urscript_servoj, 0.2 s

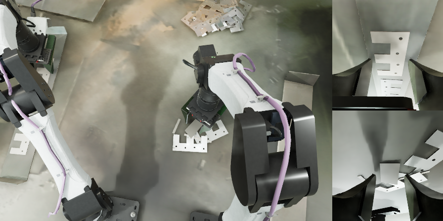R joints 18 112 74 -57 0 49, 277 -51 21, -9 -3 -100, -51 -86 7, 46. L joints 37 149 136 -72 0 32, 383 477 18, 8 5 -100, 8 -100 -5, 60. Camera 67 4 696, 33 6 -94, 17 -99 0
servoj([0.3166, 1.9534, 1.2842, -0.9995, -0.0002, 0.8502]) # right
rq_move(119) # right
servoj([0.6423, 2.5924, 2.3673, -1.2512, 0.0040, 0.5566]) # left
rq_move(79) # left

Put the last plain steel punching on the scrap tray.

servoj([0.3170, 1.9661, 1.2908, -0.9975, -0.0028, 0.8499]) # right
rq_move(116) # right
servoj([0.6388, 2.5914, 2.3588, -1.2510, -0.0016, 0.5536]) # left
rq_move(78) # left
